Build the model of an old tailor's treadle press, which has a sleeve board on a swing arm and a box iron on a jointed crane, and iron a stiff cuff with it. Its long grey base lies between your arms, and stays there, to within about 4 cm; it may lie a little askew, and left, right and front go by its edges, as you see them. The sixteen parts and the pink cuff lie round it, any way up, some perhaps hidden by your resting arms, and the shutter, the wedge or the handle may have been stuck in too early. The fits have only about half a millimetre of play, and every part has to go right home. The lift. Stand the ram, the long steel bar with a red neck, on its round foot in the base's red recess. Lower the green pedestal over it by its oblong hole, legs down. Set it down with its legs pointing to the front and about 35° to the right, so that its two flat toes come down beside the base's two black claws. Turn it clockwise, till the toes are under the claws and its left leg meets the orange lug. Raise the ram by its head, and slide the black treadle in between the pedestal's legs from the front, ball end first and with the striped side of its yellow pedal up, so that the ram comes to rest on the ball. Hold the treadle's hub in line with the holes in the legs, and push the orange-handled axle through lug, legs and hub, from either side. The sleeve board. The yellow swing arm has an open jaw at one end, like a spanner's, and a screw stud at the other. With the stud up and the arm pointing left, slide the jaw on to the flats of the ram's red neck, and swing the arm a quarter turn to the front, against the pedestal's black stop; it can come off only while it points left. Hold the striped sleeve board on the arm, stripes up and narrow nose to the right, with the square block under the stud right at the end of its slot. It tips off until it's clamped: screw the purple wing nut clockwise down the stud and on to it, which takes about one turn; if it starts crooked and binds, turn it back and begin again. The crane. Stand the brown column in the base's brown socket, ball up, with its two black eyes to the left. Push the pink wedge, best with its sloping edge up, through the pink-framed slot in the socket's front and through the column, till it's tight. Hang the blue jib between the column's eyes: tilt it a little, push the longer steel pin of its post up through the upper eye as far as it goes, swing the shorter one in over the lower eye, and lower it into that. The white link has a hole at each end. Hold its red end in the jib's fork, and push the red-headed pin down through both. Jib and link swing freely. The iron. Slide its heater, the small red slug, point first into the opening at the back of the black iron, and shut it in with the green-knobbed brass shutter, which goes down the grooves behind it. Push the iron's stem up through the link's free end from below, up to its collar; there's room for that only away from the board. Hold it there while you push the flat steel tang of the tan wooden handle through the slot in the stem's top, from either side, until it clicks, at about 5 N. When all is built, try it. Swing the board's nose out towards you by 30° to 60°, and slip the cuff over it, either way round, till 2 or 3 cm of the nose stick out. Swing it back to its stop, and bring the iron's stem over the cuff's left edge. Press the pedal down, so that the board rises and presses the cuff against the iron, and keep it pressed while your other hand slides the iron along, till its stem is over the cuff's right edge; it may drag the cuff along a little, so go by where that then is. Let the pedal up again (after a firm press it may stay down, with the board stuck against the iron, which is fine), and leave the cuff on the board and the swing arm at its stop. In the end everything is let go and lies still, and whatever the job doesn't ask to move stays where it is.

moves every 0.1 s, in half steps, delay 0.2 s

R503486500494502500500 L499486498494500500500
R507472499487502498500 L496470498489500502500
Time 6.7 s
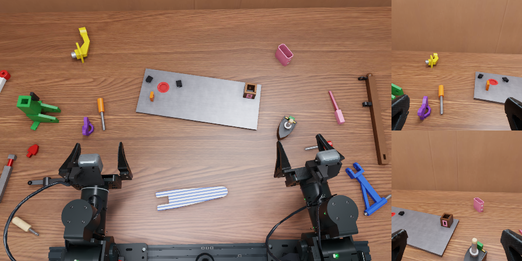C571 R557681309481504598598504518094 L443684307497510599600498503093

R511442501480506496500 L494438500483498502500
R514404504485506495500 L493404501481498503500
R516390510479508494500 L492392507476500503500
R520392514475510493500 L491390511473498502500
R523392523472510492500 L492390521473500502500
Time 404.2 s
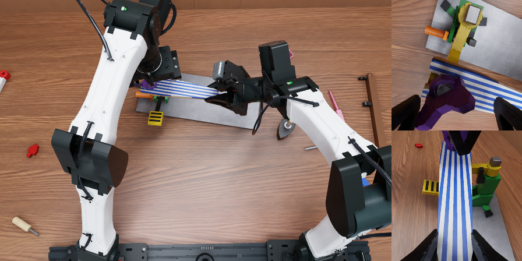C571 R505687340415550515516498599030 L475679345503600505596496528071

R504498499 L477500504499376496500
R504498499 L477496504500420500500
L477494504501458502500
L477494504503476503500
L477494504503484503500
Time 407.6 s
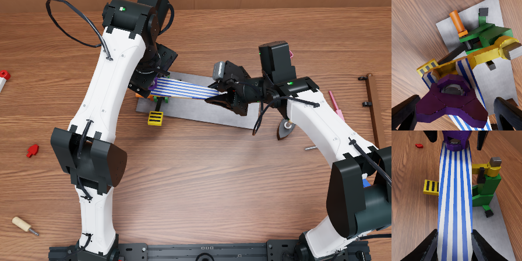C571 R506686339415550515516498599030 L474680345504600504555495583071

L479488503504518507500
L477486504505518509500
L477484507507518508500
L478484506507514508500
L478484506507508508500
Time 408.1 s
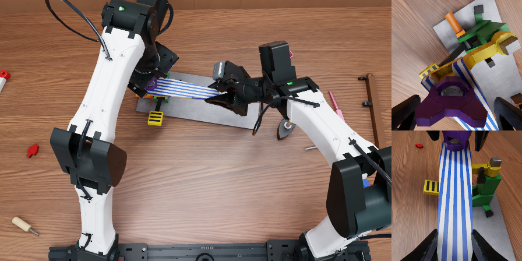C571 R505686339415550515516498599030 L474680345504600504565494576071

L478484506507504508500
L478486506507502508500
L478484506507500508500
L479486503505500506500
L479486503505498506500
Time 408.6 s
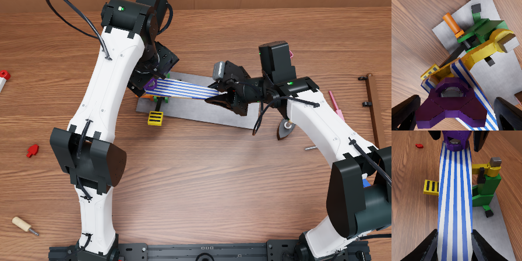C571 R505686339415550515516498599030 L473680345504600504569494573071

L479486503505498506500
L479486503505498506500
L479486503505498506500
L479486503505498506500
L479486503505498506500
L480486502505500506500
L487486501505500506500
L493488498
L496490498
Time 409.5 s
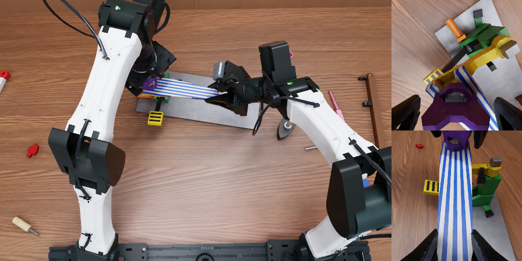C571 R505686339415550515516498599030 L471680346502600505568495573071

L497490497
L499490498
L499492498
L499492498
L499490498
L500490497
L499490498
L499490498
L500490500
L497488497
L496486498
L496486498
L496486498
L497486500
L496486498
L497486500
L496486498
L497486500
L496486498
L497486500
L497486500
L497486500
L497486500
L497486500
L497486500
L498488501
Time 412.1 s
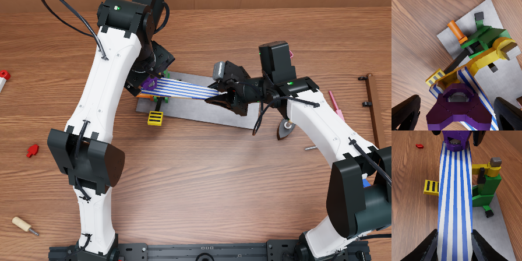C571 R505686339415550515516498599030 L471679346501600506568496573071

L498492501
L498494501
L498496501
L498496501
L498496501
L498496501
L498494501
L498496501
L498496501
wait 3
L503496500
L507496499
L507498499
L506500498
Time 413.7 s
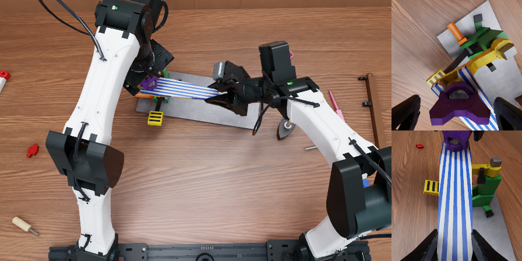C571 R505686339415550515516498599030 L470678346500600507568495573071

hold
hold
hold
hold
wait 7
L507504499
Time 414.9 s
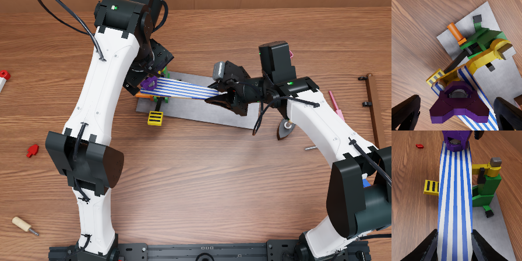C571 R505686339414550515516498599030 L470678346500600507568494573071

L510508496497502500500
L507508496
L504508499
L502508499
L502508499
L502508499
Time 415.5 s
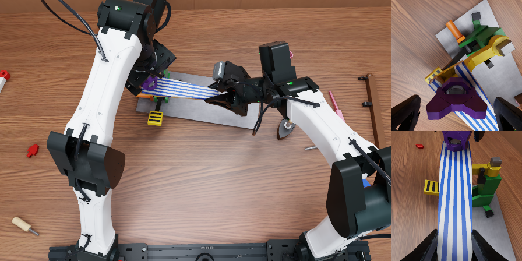C571 R505686339414550515516498599030 L471678345501600507569494573071

L502508499
L502508499
L502508499
L502508499
L502508499
L502508499
L502508499
L502508499
L502508499
L502508499
L502508499
L502508499
L502508499
L502508499
L502508499
L502508499
L502508499
L502508499
L500508500
L502506499
L502506499497502500460
L500508500499500498460
L500508500499500498460
L500508497497500500460
L500508497497500500460
L500508497
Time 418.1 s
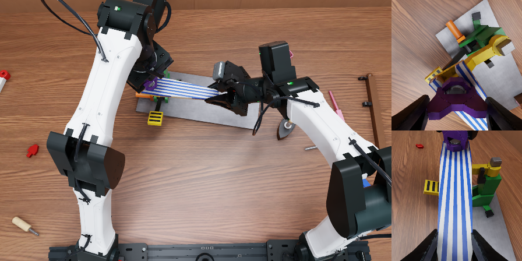C571 R505686339415550515516498599030 L471678345501600507569494573053

L500508497
L500508497
L500508497
L500508497
L502506499
L502506499
L502506499
L500506500
L500506500
L502506499
L502506499
L502508499
L500506500
L502508499
L502508499
L502508499
L502508499
L502508499
L502508499
L502506499
L502506499
L502506499
L500506500
L500506500
L502506499498544504490
L502510499498586507490
L502510499499622511490
L500510500498640513490
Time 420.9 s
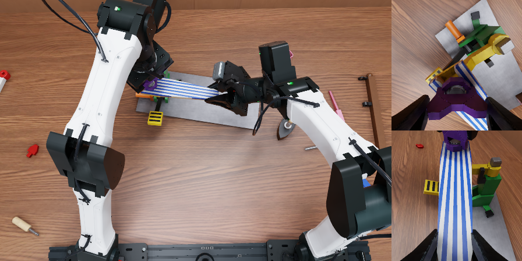C571 R505686339415550515516498599030 L472678345501600508574494567053

L499510498499648514490
L500508500499652514490
L499508498499654514490
L499508498499656514490
L500500500500500500490
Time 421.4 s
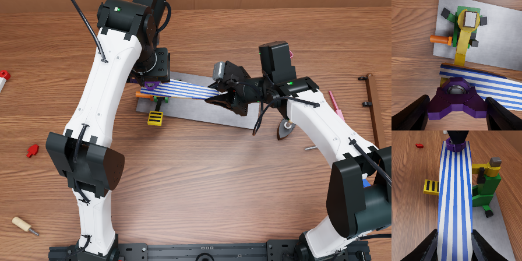C571 R506686339415550515516498599030 L472678345502600508599499485053

L500500500500500500490
L500500500500490500490
hold
hold
L500500500500516503490
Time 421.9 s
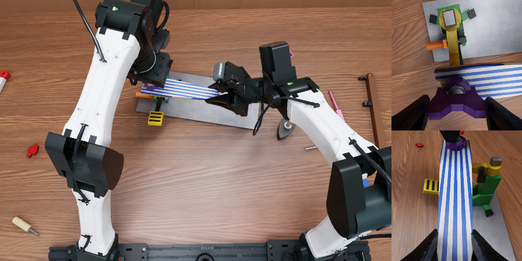C571 R506687339415550515516498599030 L472678345503600508596499471053

L500504500501526504490
L500506503501534504490
L500508500501538504490
L500506500501544504490
L500506500502548506490
L498508501501550507490
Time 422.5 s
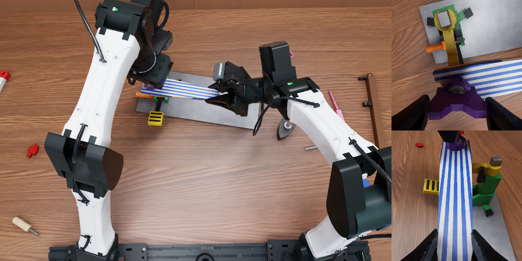C571 R506687339415550515516497599030 L472678345504600508592500460053

L498506501501550507490
L500500500500500500490
L500500500500500500490
hold
hold
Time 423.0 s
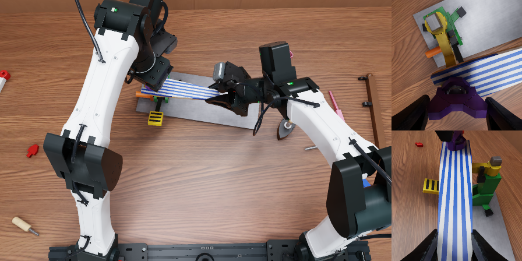C571 R506687339415550515516497599030 L472678345504600508586500448053

hold
L500500500500500500514
L500500500500500500512
L500500500500500500510
hold
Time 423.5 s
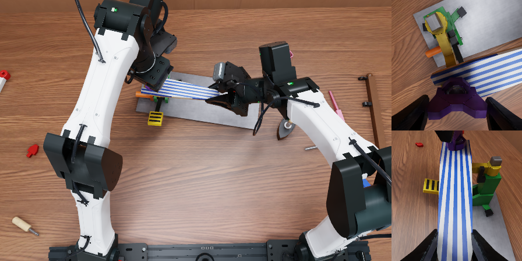C571 R506687339414550514517500599030 L472678345504600508586501449064

R500500503507498499490
R500500503507498499490
R500502503506498498490
R501502502506498498490
R501502502506498498490
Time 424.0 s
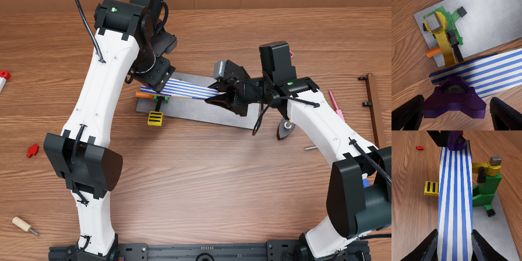C571 R506686339414549514517501598030 L472678345504600508586501449064

R501502502506498498490
R501502502506498498490
R501502502506498498490
R501502502506498498490
R501502502506498498490
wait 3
L500502503501498504500
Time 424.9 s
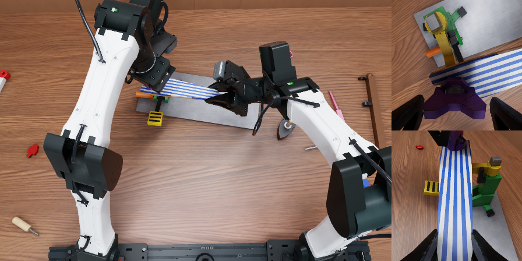C571 R506686339414550515517500599030 L472678345504600508586501449064

L498504504502498509500
L498504507503498516500
L497506508503498519500
L496504511503498513500
L496504514504498507500
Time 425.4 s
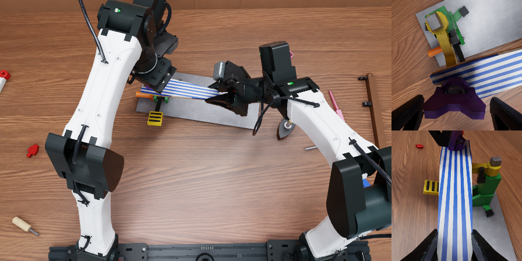C571 R506686339414550515516499599030 L473678345500600509586504449064

L496506514
L498506510
L498506510
L501506510
L501506510
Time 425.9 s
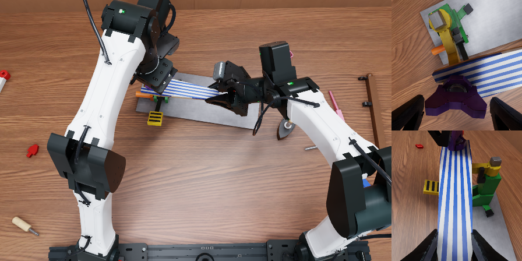C571 R506686339415550515516498599030 L472678345496599510586508449064

L501506510
L501506510
L501506510
L501506510
L501506510
L501506510
L501508507
L501510507
L500510506
L500510506
L500510506
L500510506
L501510504
L501510507
L500510506
L501510507
L501510504
L501510504
L501510504497500503460
L501510504497500503460
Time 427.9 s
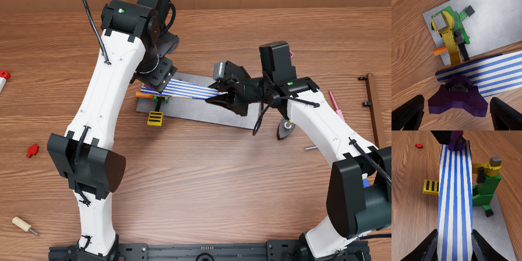C571 R506686339415550515516498599030 L472677345496599511586509449064

L501510507498500501460
L501510507498500501460
L501510504498500501460
L501510504
L501510504
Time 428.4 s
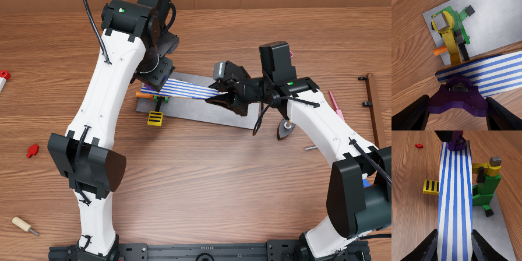C571 R506687339415550515517498599030 L472677346496599511586509449052

L501510504
L501510504
L501510504
L501510504
L501510504
L501510504
L500508503
L500508503
L500508503
L500508503
L500508503
L500508503
L500508503
L500508503
L500508503498516501490
L500508503498532501490
L500508503498546501490
L501508502498554501490
L500508500497560500490
L502510499497564500490
L502510499497568500490
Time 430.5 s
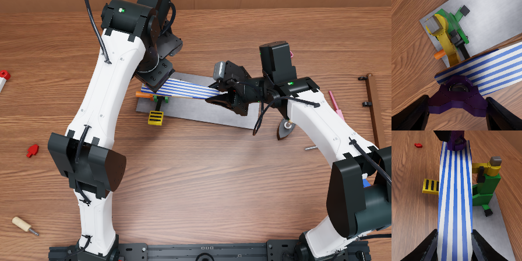C571 R506687339415550515517498599030 L472677346497599511575510434052

L500510497497568500490
L500500500500500500490
L500500500500500500490
hold
hold
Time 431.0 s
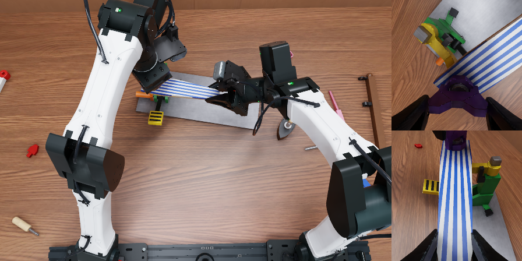C571 R506687339415550515517499599030 L472677346499599511561509421052

R501500502500500500536 L500500500500498500536
R504500502500500500536 L500500500500498500536
R504500502500502500527 L502498499502498499527
R503502503 L503490497
R514498501 L502472493503500497500
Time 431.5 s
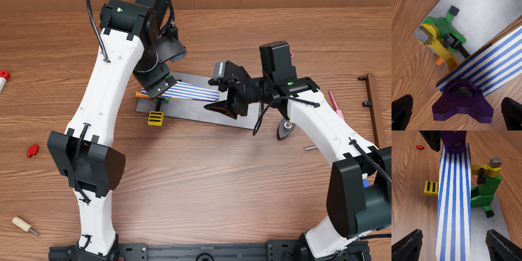C571 R505686339414549514516499599064 L472679346498599510561509421087

R526492499 L501458486
R538484498 L504448489
R548472500 L508452493510500494500
R534472502507502499500 L506464492509500495500
R518478505510500499500 L503470492506500495500
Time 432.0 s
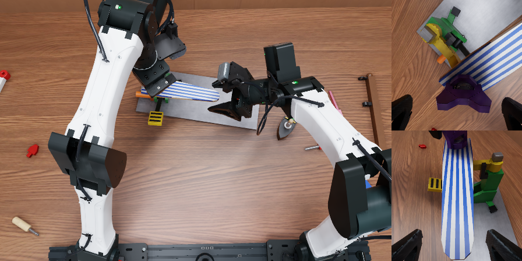C571 R510686337414550513517503599064 L472675347498599512562510422087

R507488505507500499500 L502472490505502496500
R507492505 L502472490505502496500
R508494506 L502472490505502496500
R508494506 L502472490505502496500
R508496506 L502472490505502496500
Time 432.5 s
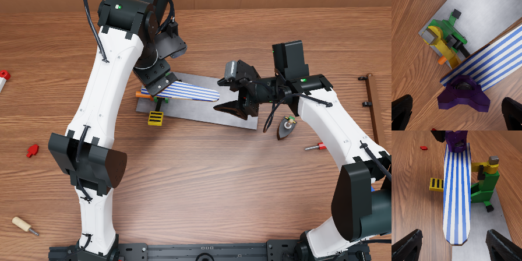C571 R511683337414549513515501599064 L472675347498599512562511422087

R508496506502504496500 L502472490505502496500
R508496506502504496500 L502472490505502496500
R508496506503504497500 L503474492505502496500
R508496506503504497500 L502476493506500498500
R508498506503504497500 L500476494506500498500
R508498506503504497500 L500480494
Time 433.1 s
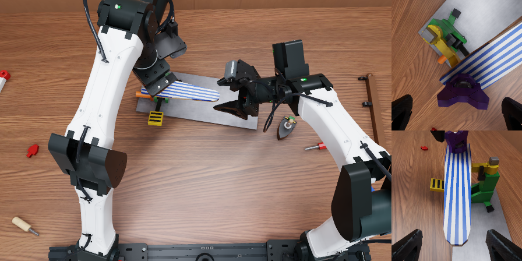C571 R511683337414549513515501599064 L472674346498599512562511422087

R508498506503504497500 L499486496
R508498506503504497500 L499488496
R508498506503504497500 L500490494
R508498506503504497500 L499490496
R507498505 L499490496
R504500505 L500490494
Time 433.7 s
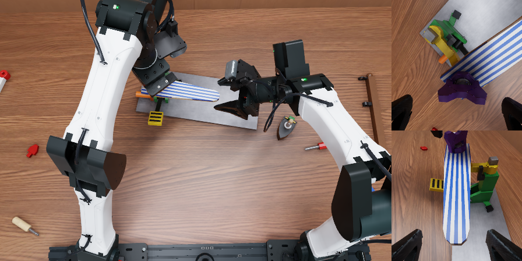C571 R512683338414549513515501599065 L472673346499599513562511422087

R503502503 L500490494
R503504503 L499490496
R501504502 L499490496
R501504502 L499490496
R501504502 L499490496
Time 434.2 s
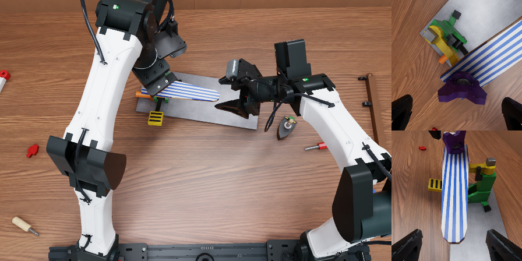C571 R512682338414549514516499599065 L472673346499599513562511422087

R501504502 L499490496
R526500499499504496500 L507488502513494497500
R548498498496506495500 L514486509522486494500
R571504499491516489500 L515494505527478495500
R578508504488522486500 L514506498524474495500
R556508504492518488500 L505514493514478498500
R558514505488518486500 L501520492513476497500
R566522503484520485500 L500524494517476495500
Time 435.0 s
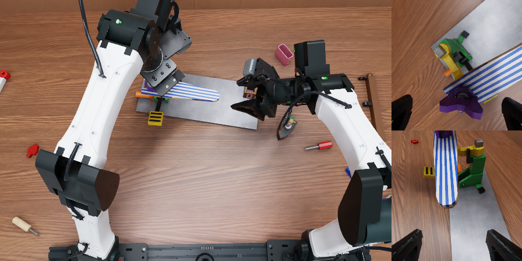C571 R525683338419555521528505596065 L477671348502595531569521431087

R566520506485520486500 L499522490516478497500
R570518510487522485500 L500522484517476495500
R573520508486524483500 L498524483520474493500
R568520507487522485500 L496526480517476493500
R572522506484522485500 L493530477516476491500
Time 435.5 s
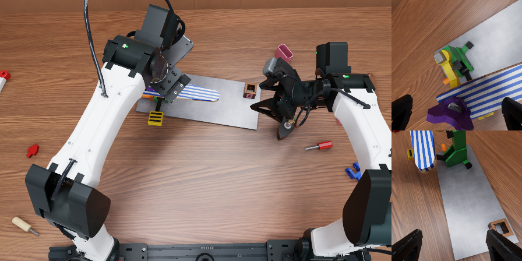C571 R539687338428564525543513589065 L479675348503589545578527443087

R576522505483524483500 L492534475519476489500
R570522507484522485500 L492534473515478490500
R572528506481524485500 L488540465514476488500
R576534505477526486500 L483554459512474487500
R569536506477524489500 L482560458506476489500
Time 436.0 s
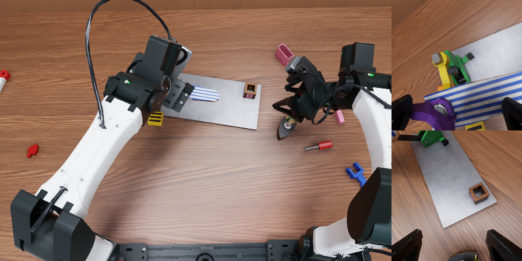C571 R553689339438572530556514581065 L481676346505580560585528456087

R573542505475526487500 L479574449504476489500
R578542504474528486500 L480576453508476485500
R572540503475526487500 L479572452505480485500
R575540504474526488500 L478574448505480485500
R578544501473528487500 L479558452513478481500
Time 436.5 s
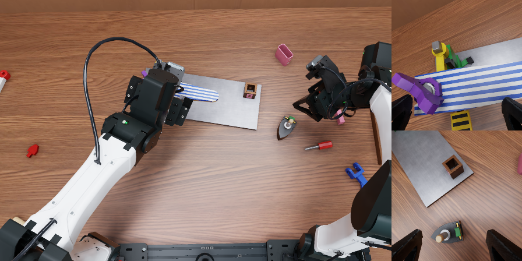C571 R569692340452581532572516568065 L479684337506570571593521471087

R571542502474526488500 L477546456514480482500
R575542501474528488500 L473548454511480482500
R579542500473528487500 L470552454513480481500
R574540499474526488500 L472550456510482484500
R575542498474528488500 L473546460507484486500
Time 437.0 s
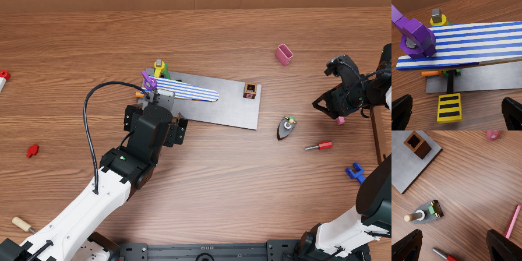C571 R584696341464589529583516553065 L477691329508559580598510482087

R578542498473530487500 L476542463505486488500
R572542498474528488500 L478536469505488490500
R575544498474528488500 L479534473502490493500
R581544495473530487500 L480532477502490496500
R573542495474528488500 L483530480500492497500
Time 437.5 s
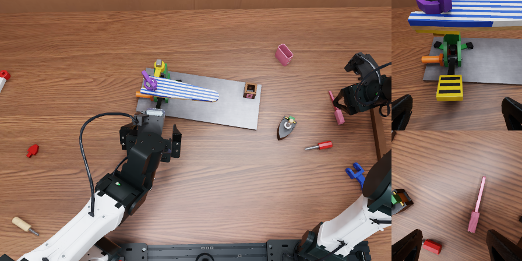C571 R599700342477594524592513536065 L474696323509554584599501489087

R577544494473528487500 L484526485499494498500
R580544494473530487500 L486520491
R573544495474528488500 L488518492
R569544490475528490500 L489518494
R560540493475526490500 L488518492
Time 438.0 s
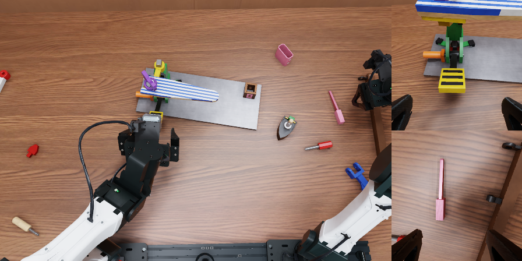C571 R615704343489598516598508518065 L473697322508552585600499491087

R554538492478524490500 L488518492
R546538492479520492500 L488518492
R529534491483514496500 L488520492
R525534492485512498500 L488520492
R522534492485510498500 L488520492
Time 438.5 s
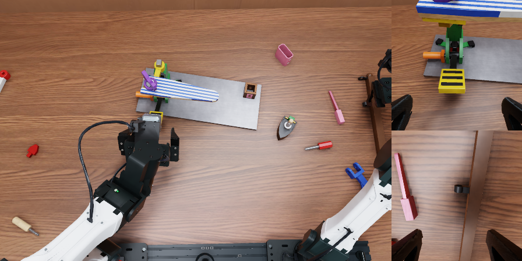C571 R625706343497600509600502505065 L473697322509552585600499491087

R523534493486510499500 L488520492
R521534490486510499500 L488520492
R521534490486510499500 L490516495
R521534490486510499500 L493508498
R519534491486508499500 L494504500
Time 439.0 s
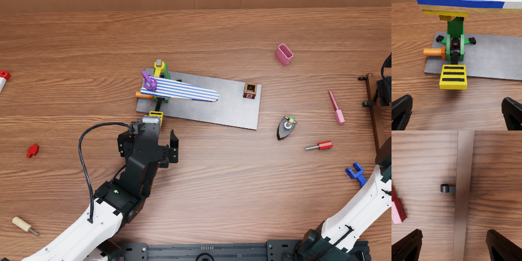C571 R628707343500600506600500501065 L472699321508553584600499491087

R513534491487506501500 L496504501
R506532492489504502500 L497504500
R502530490489504502500 L497504500
R501530492490504504500 L496504501
R501530492490504504500 L497504500
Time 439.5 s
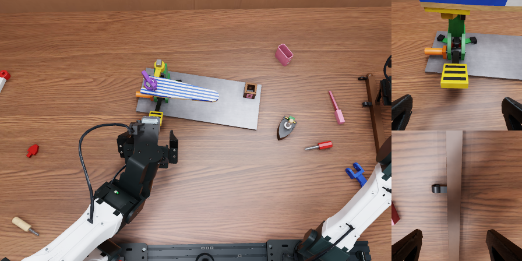C571 R630707343501600505600499499065 L472699321508553584600499491087

R501530492490504504500 L497504500
R501530492490502504500 L497504500
R502532490490502504500 L497504500
R502532490491502502500 L497504500
R502532490489502502500 L497504500
R499532490489502502500 L497504500
R499532490489502502500 L497504500
R498532491490502504500
R498532491490502504500
R498532491490502504500
R498532491490502504500
R499532490490502504500
R499532490490502504500
R498528491490502504500
R498524491491502502500
R500522494493502501500
R499520493493502501500
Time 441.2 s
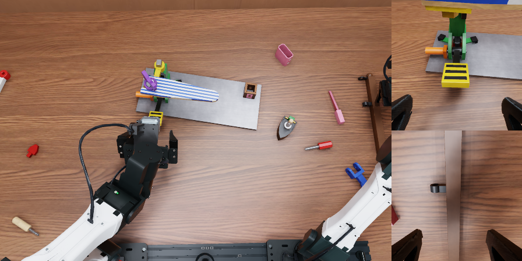C571 R631708342501600504600500498065 L472699321507553584600500492087

R499520493491502502500
R498522491491502502500
R499520496494502502500
R499520496494502502500 L495506510503500500500
R498520494494502502500 L492514521
R499520493493502501500 L487522525
R499520493491502502500 L488526526495506504500
R499520493491502502500 L497518518497508503500
R499520496494502502500 L503514516497510503500
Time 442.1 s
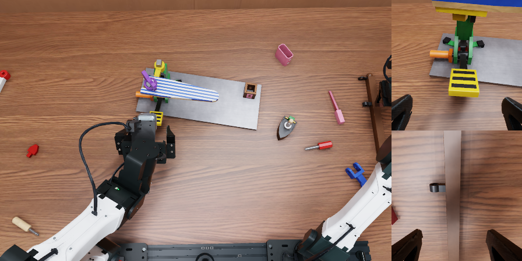C571 R631708342501600503600499498065 L469702325504551586600499496087

R499520496494502502500 L503510516498510501500
R498520494494502502500 L502510517498508501500
R498520494493502501500 L505506514498508501500
R499520493493502501500 L506504513498508501500
R499520493493502501500 L505500517500508500500
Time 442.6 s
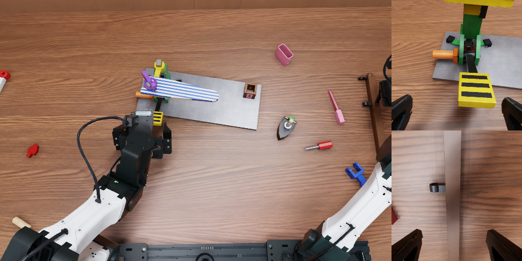C571 R631709342501600503600499498065 L467705328504553585600500495087

R498520494494502502500 L504500520500508500500
R496520493494502502500 L506498522501508502500
R496520493494502502500 L510492518503508500500
R496520493494500502500 L512486516504506499500
R496520493493500501500 L512482514504506499500
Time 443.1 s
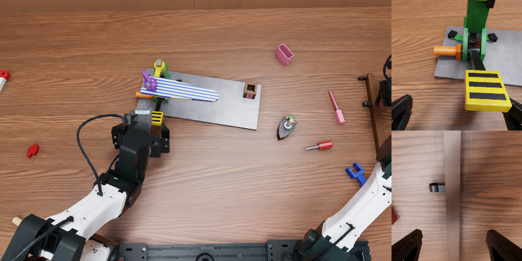C571 R631709342501600503600499498065 L466708329504554584600501494087

R498520491493500501500 L512484514503506497500
R498520491493502501500 L512482514503506497500
R496520493494500502500 L512482514504506499500
R496520493494500502500 L512482514504506499500
R496520493494500502500 L511482512504506499500
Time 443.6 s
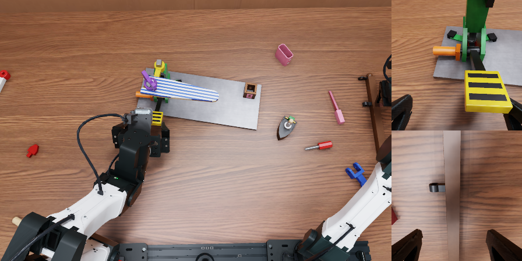C571 R631709342501600503600499498065 L466708330505554584600501494087

R496520493494500502500 L511482512504506499500
R496520493494500502500 L511484512504504499500
R496520493494500502500 L511482512503504497500
R496520493494500502500 L511482512503504497500
R496520493493500501500 L512482514503506497500
R496520493494500502500 L512482514503504497500
R498516494494500502500 L511482512504504499500
R497512497 L511482512504504499500
R497512497 L511484512503504497500
R499508498 L512484514503506497500
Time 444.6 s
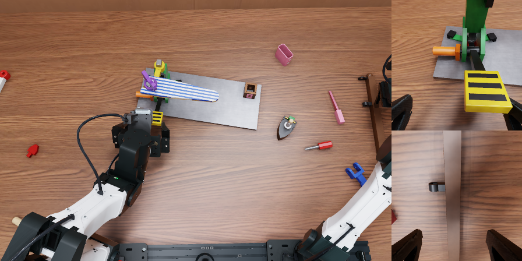C571 R631710342500600502600500498065 L466708330505554584600501494087

R499506498 L512482514503506497500
R499506498 L511484512503504497500
R499506498 L512482514504504499500
R497506497 L512482514504504499500
R497506497 L512482514503504497500
R497506497 L512484514503506497500
R497506497 L512482514503506497500
R497506497 L506482513503506497500
R497504497 L502482514504504499500
R499504498 L499482514504504499500
L498482513504506499500
